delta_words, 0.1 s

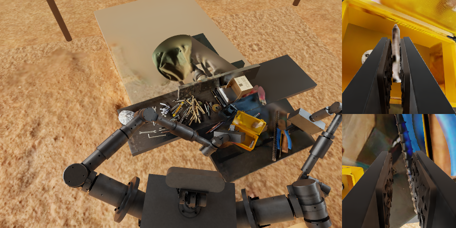R 669 1097 584, -23 96 14, 83 27 -49, 12. L 384 1154 592, 57 66 50, 82 -43 -37, 5. Camera 1240, 0 85 53, 100 0 0

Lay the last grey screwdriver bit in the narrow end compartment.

R right 2 up 2 tipaway 0 close 1 L right 57 up 8 near 48 tipnear 1 cw 5 tipright 3 close 4
